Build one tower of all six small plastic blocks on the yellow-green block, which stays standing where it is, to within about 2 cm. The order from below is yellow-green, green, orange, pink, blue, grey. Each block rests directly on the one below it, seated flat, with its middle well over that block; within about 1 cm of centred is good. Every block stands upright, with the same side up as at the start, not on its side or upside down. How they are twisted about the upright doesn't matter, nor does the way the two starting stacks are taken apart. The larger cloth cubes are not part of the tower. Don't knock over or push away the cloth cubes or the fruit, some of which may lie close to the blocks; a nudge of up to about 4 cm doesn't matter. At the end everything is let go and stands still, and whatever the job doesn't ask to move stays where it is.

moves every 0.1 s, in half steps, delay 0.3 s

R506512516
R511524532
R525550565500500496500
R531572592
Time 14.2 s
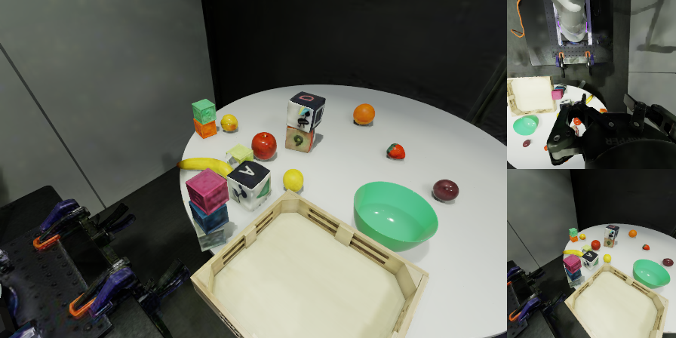C542 R425512349483599500430488570088e366441255

R538592615499500493500
R540602630498502495500
R543604638498504495500
R546602641498504495500
R549598645498504495500
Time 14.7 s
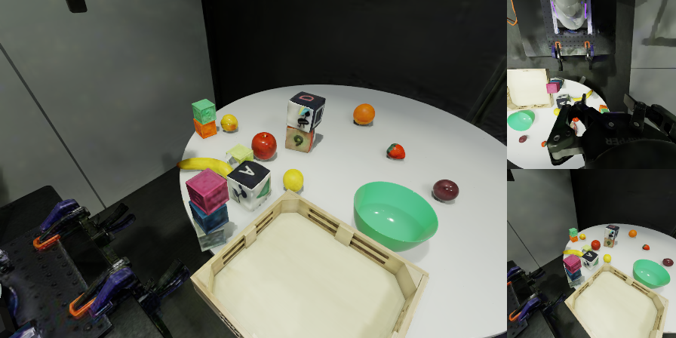C542 R431524363487599501429490570088e374438265

R552598647498502495500
R555598646497502492500
R557600646497502492500
R557602646497502492500
R557604646497502492500
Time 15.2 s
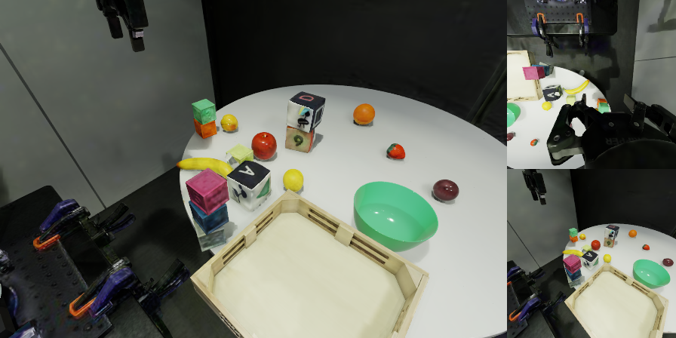C542 R438544387491600502429492570088e389436288

R559606647497502492500
R558606649498504490500
R555604646498504490500
R555602641500504491500
R552590624500504491500
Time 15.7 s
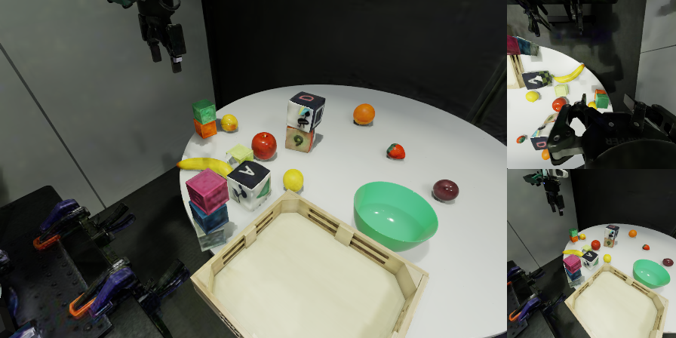C542 R447563410495600501429496570088e405445312

R550580610500502491500
R541562586499502493500
R533548566501502494500
R525526545501502494500
R520508527501502494500
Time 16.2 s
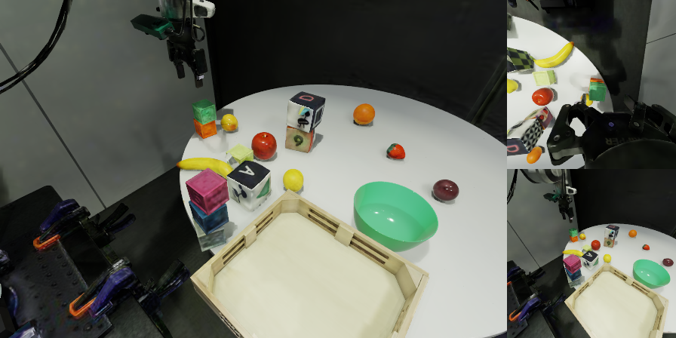C542 R453581429498600500429498571088e414459330

R516496518501504494500
R512492512500504496500
R511492510498502495500
R510494507
R507496503
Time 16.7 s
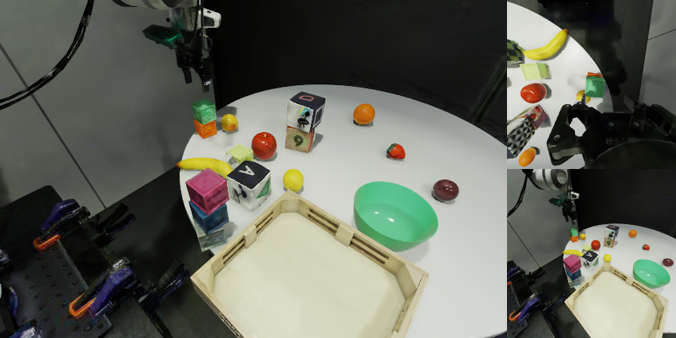C542 R455585434498600501430498571088e416465335

hold
hold
hold
hold
hold
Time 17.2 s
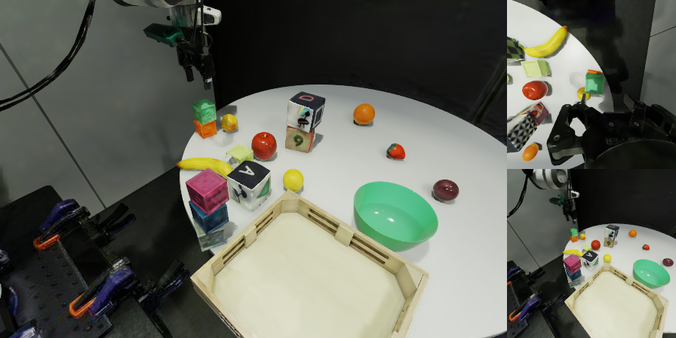C542 R456584435501600501430500571088e416466336

hold
hold
R505508489502506501500
R511514477502512501500
R514538471502514501500
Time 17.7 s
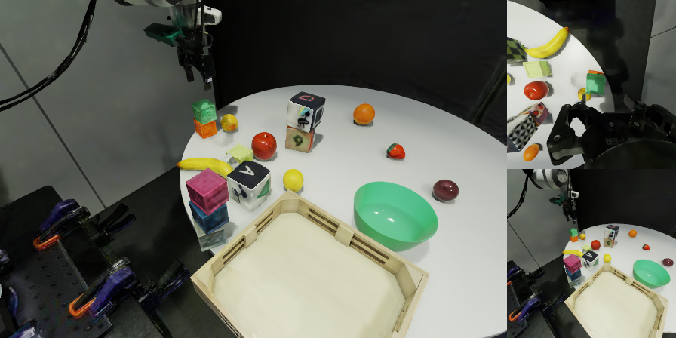C542 R457584435501600500430501571088e416466336

R510558469502512501500
R503574479504508502500
R499584488506506501500
R494576493506504501500
R494566493506502501500
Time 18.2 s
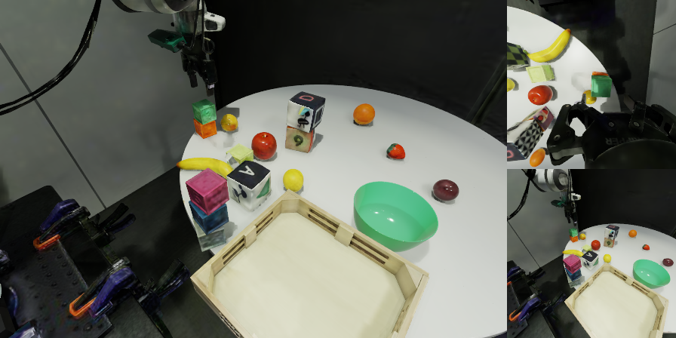C542 R459590431501600497434502575088e417468337

R495540496
R496518498505502498500
R498504499505502498500
R498498499505502498500
hold
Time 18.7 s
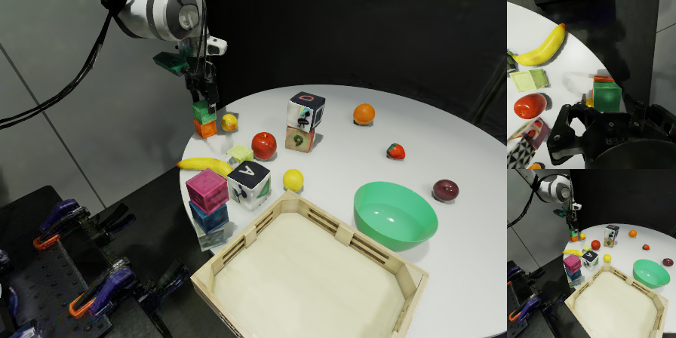C542 R458602430500600498435502576088e419472339

hold
R497498496504500500460
R496498494503500499460
R496496494502500501460
R498494495500500500460
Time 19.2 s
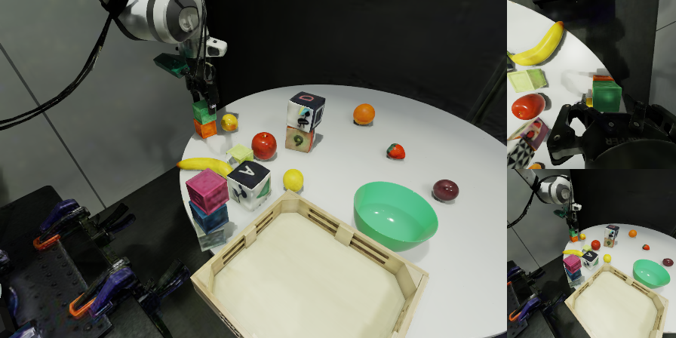C542 R459602430501600499436501577085e419472339

R498474495500500500460
R500458496500500500460
R516446470499500502460
R532442442499500502460
R555450402498500504460
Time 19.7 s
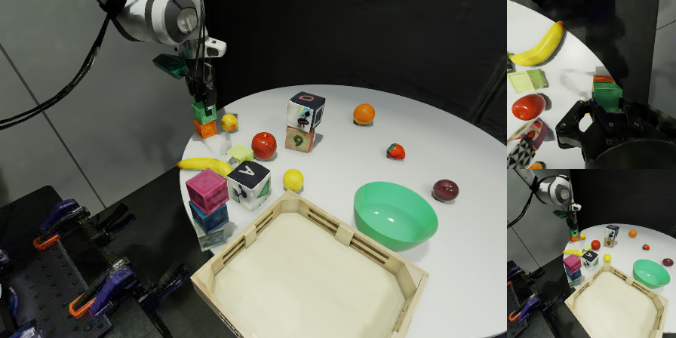C542 R459601430502600501436501577049e419470338

R572460372497498505490
R582476355497496505490
R584486352500496504490
R578500360502494505490
R571510370504494506490
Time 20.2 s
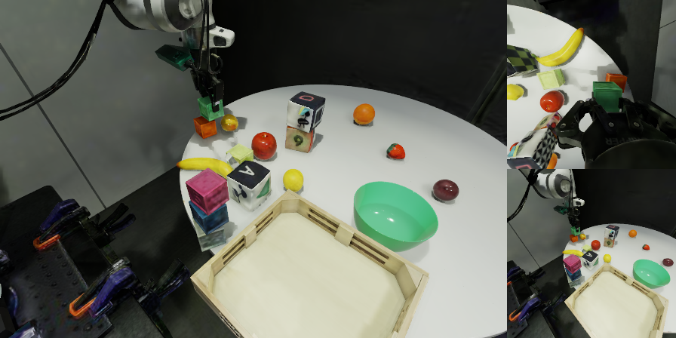C542 R470593414503600499437502578049e420462330

R559520395505494504490
R549528415505494504490
R531532448503494504490
R517534473503494504490
R507524494504494502490
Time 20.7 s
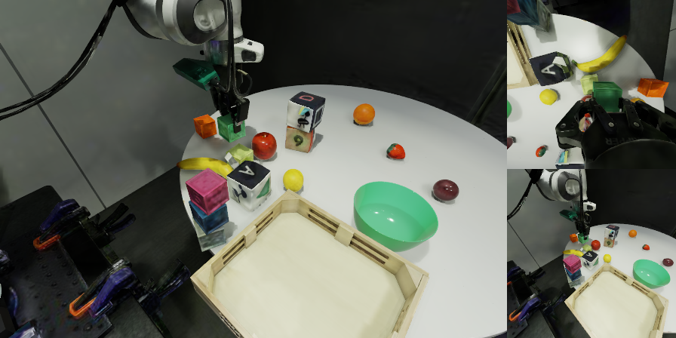C542 R486595389502600499438502578049e424457320

R505518509505494503490
R505512513504494502490
R507510514503496504490
R507508514503496504490
R507508514503496504490
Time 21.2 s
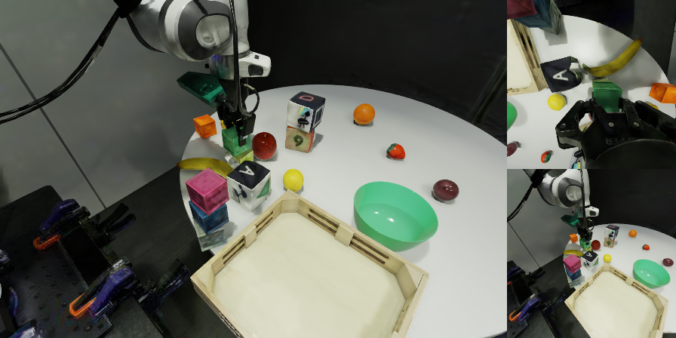C542 R487598383502600499437502578049e425457319

R508508515
R509508513
R507508512
R505506509
R502502505
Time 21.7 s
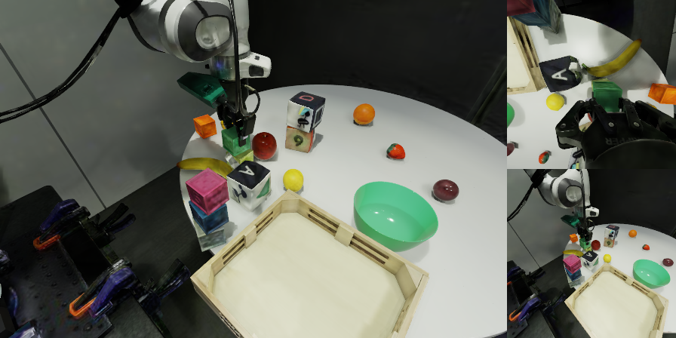C542 R487598384501600500436501577049e426457319

hold
hold
R497496496
R497498496
R497498496
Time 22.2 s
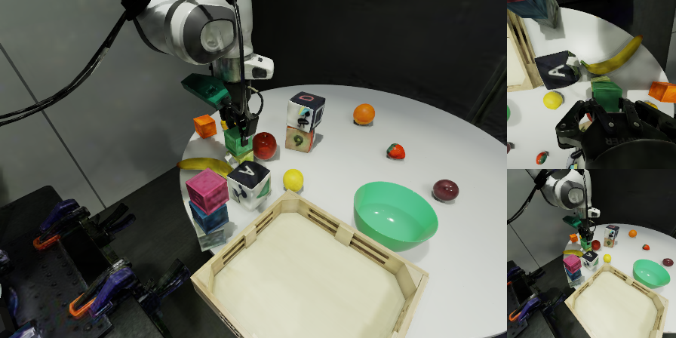C542 R488600386501600500436500577049e427459320

R497498496
R497498496
R497498496
R497498496
R497496496
R499496497
R499496497
R499496497
R501504498
R504510497
R504510497
R503510499
R503510499
R502510501
R502510501
R502510501
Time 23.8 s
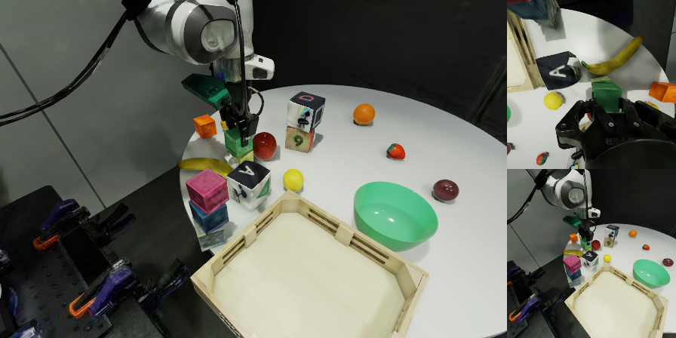C542 R488600385500600500436500577049e427459320

R502514501
R502516501
R504512502501498498539
R505508504501498498539
R506504505504498497539
R508502506504500497531
R508480506504500497522
R508458506504500497514
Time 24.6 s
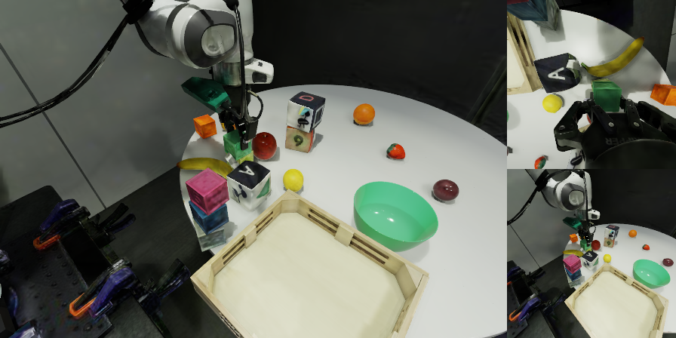C542 R487602384499600499436500577065e428459320

R495432520502500496505
R478410532
R444422566500504500500
R416440597499508502500
R395478623497512501500
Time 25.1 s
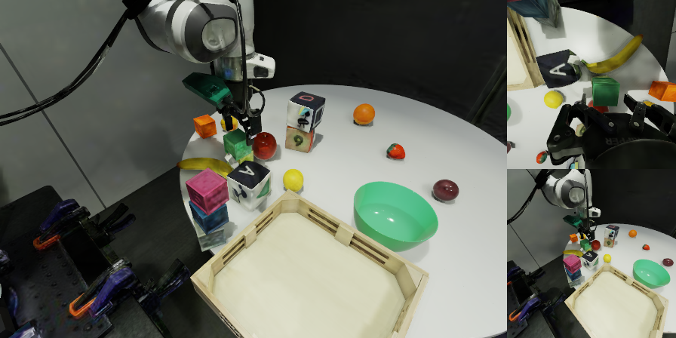C542 R489596387501600501435500576088e426458320

R387508635497512501500
R395534634496512500500
R407552631496514500500
R428560614496512498500
R446562600496512498500
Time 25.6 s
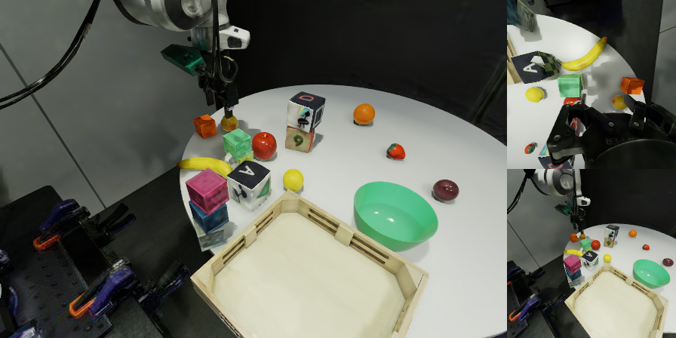C542 R470590408500600502437498578088e420458325

R468556573496510498500
R481548553495508496500
R496532531495508496500
R505518518495506496500
R509506509495506496500
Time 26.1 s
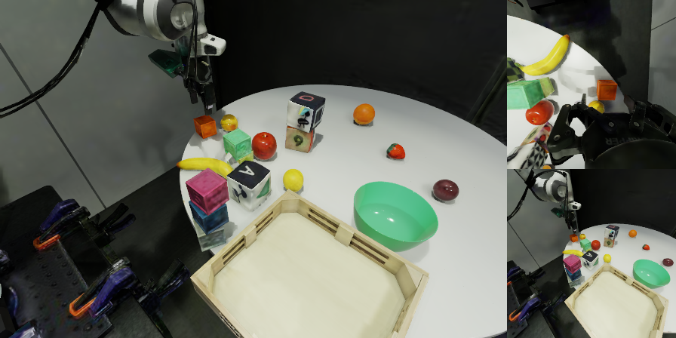C542 R457600425499600502440498580088e418466335

R509500504495504496500
R506500501495504496500
R504502500495504496500
R504502500495504496500
R503504499
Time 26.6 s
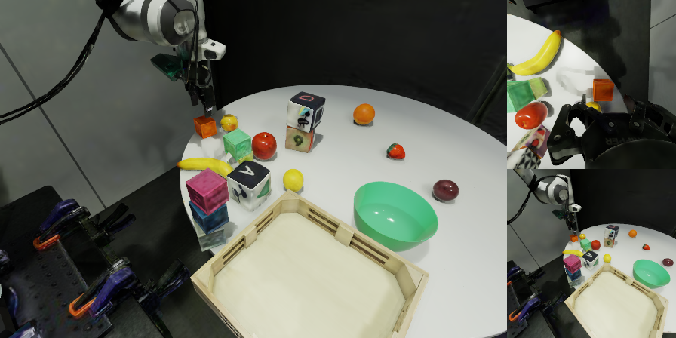C542 R457602427498600502441498581088e418469338

hold
hold
hold
hold
hold
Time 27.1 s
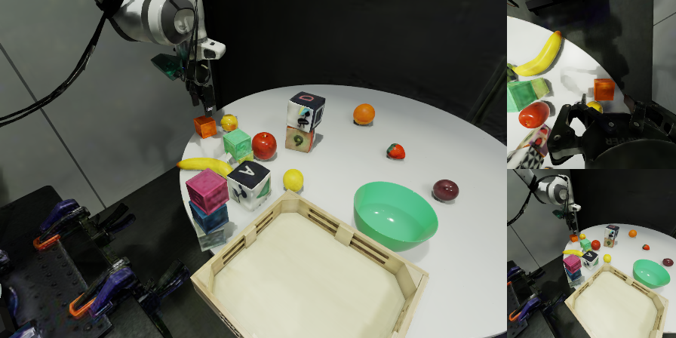C542 R457602427500600500443500582088e418470339

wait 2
R501514507
R501530512
R501554512
R501572512
R501572507
R503566508
R505544509506498496500
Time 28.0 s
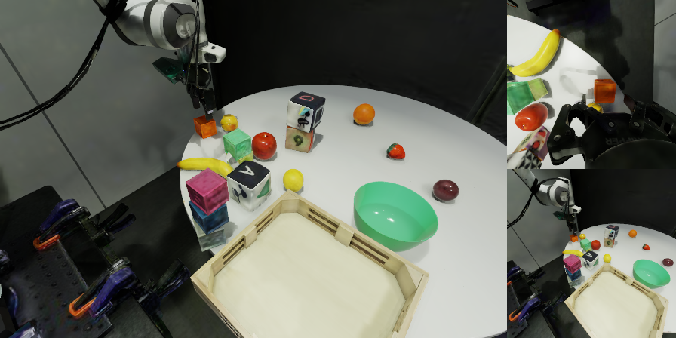C542 R457607427500600498443501582088e418473340

R506522512506500496500
R506508512506500496500
R505500513505500498500
R504498511
R502500510
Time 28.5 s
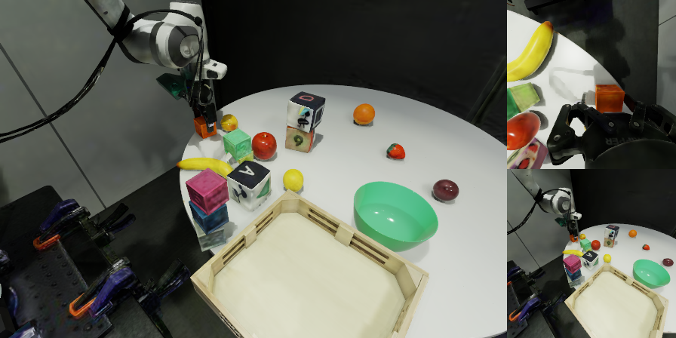C542 R457616427500600498442502582088e419478343

R501502507505500498460
R501504503503500499460
R498504499500500500460
R497504496500500500460
R499480497500500500460
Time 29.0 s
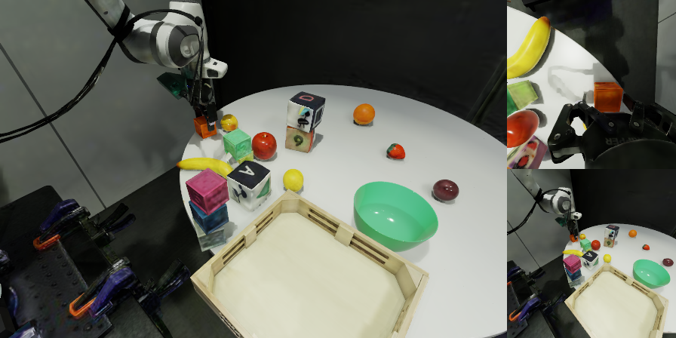C542 R458615429501600500442500582075e419478343

R499456497500500500460
R500412496500500500460
R499370493500500500460
R509338462497500501460
R518324433
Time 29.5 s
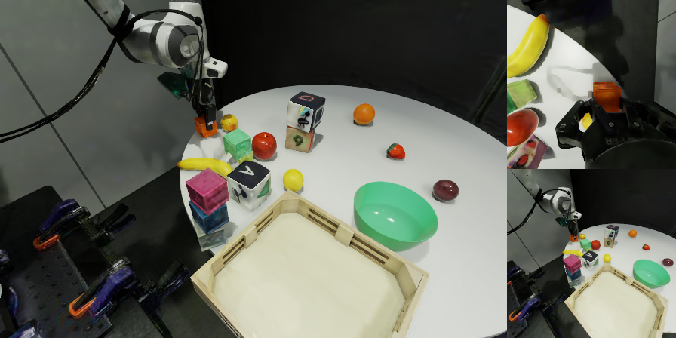C542 R458613430501600501442500582049e419476342

R539346390494500504490
R556372358495498506490
R569414336497496507490
R572442324496496509490
R568470329498496510490
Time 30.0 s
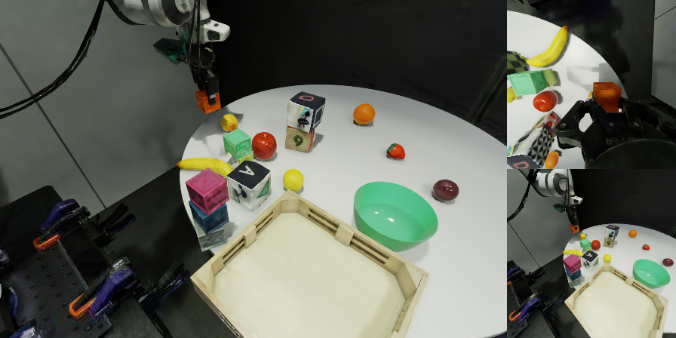C542 R466587424504600502444501583049e417463332

R563486339498496508490
R548504366501494507490
R539516390504494506490
R518522424505494504490
R505526452505496504490
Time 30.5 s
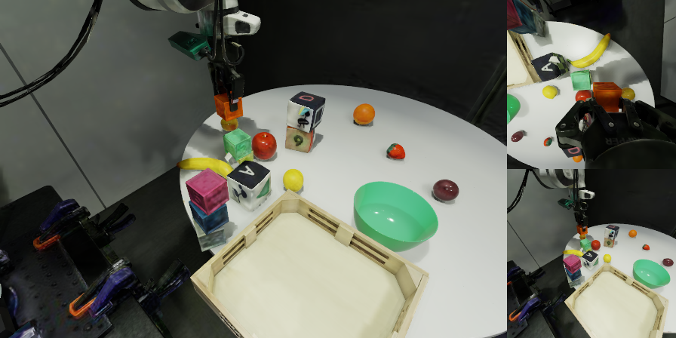C542 R485583395503600498444503583049e419454320

R491514476505496504490
R486504491505496504490
R490496498505494504490
R491494500505494504490
R491494500505496504490
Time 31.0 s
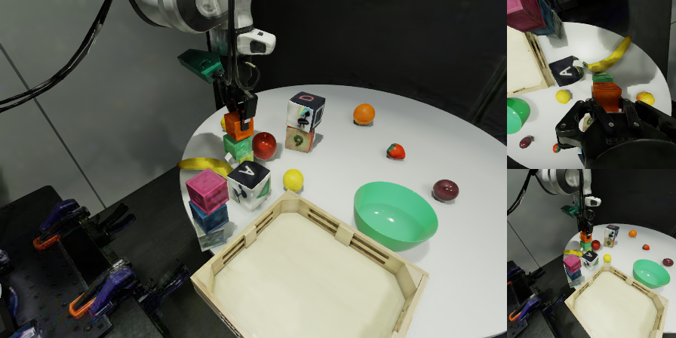C542 R489588385502600498444503583049e421453317

R491494500505496504490
R492494498
R493494497
R495494496
R495494496
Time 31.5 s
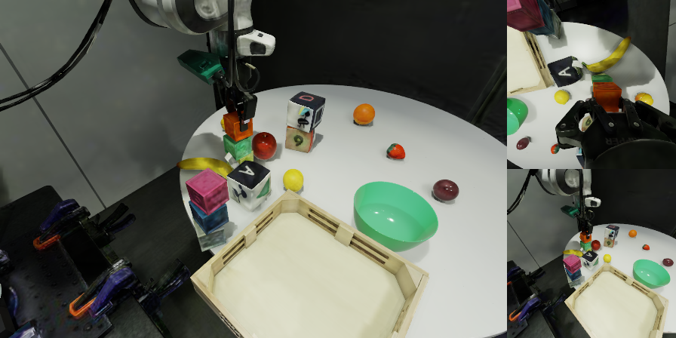C542 R488588385501600500443501582049e421453317

R496494498
R498496499
hold
hold
hold
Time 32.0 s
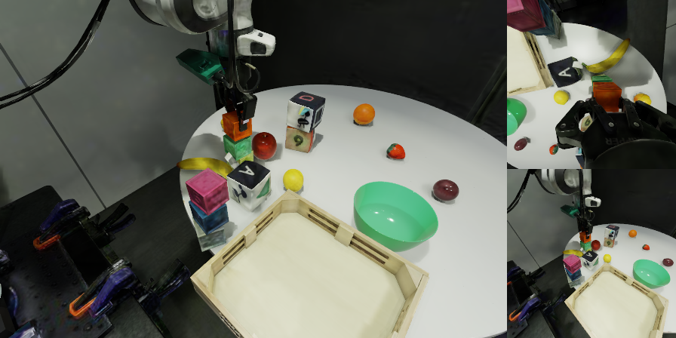C542 R488587385500600500442500582049e421453316

hold
R500506500
R498510499
R498510499
R499508502
R501506503
R503506504
R503504504
R503504504
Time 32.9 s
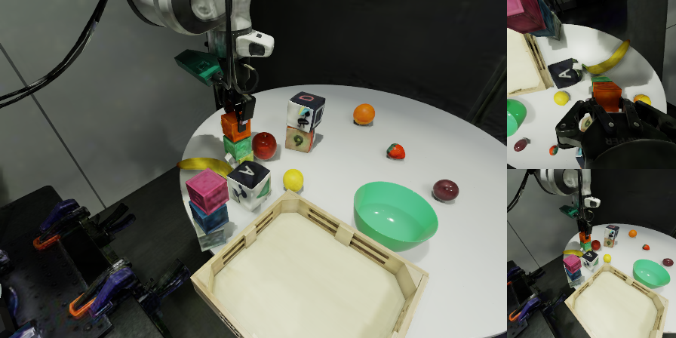C542 R487587384500600500442500582049e421452316

R501508503
R501512503
R501512503500500500539
R501512503500500500539
R503510504500500500539
R503508504500500500531
R503486504500500500522
R503466504498500499514
R499444484498498499505
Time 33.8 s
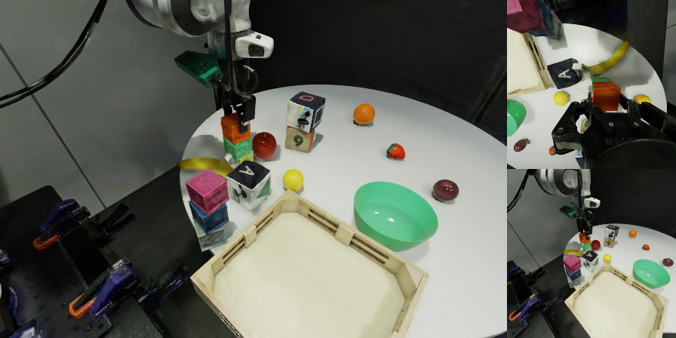C542 R487588384501600501442500582074e421452315

R493426463497496501500
R478424410497488501500
R466428362496482503500
R453442323496478503500
R446452306496476503500
